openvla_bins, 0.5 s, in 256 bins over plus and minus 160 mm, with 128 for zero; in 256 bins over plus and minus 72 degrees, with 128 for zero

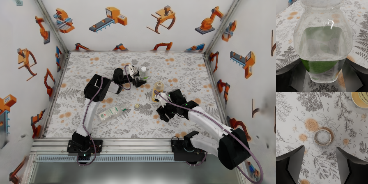R 164 138 949, -48 17 86, 58 -68 46, 63. L 40 -102 1096, 96 -23 13, 26 86 -44, 65. Camera 945, 1 -50 -87

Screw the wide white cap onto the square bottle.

128 129 131 128 128 128 170 128 129 129 128 128 128 214
